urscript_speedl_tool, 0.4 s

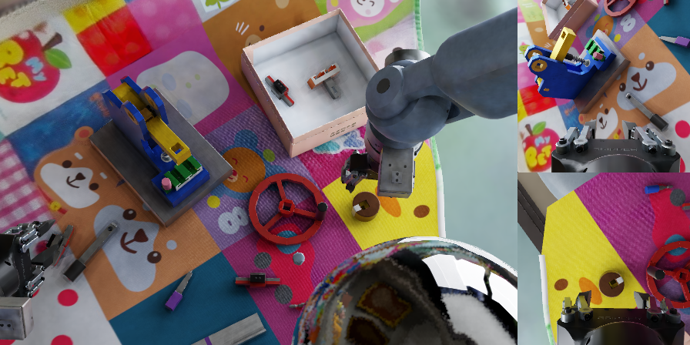R 176 1033 400, 0 100 1, -99 0 11, 61. L -292 959 306, 22 73 65, 3 66 -75, 38. Camera 1113, 0 92 39, 100 0 0

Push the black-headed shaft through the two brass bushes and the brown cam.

speedl(in_tool([0.000, 0.000, 0.000, 0.00, 0.00, 0.00]), a=5) # right
rq_move(102) # right
speedl(in_tool([-0.030, 0.070, 0.006, -0.11, -0.01, -0.68]), a=5) # left
rq_move(160) # left
